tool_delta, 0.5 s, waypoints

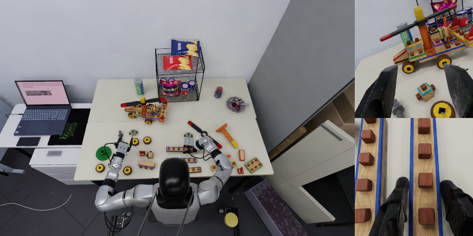R 71 1134 473, -70 72 1, 2 1 100, 31. L -272 995 488, 19 3 98, 93 31 -19, 49. Camera 1169, 1 85 53, 100 -2 0

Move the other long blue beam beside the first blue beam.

R497497500502502496469 L500500500500500500501
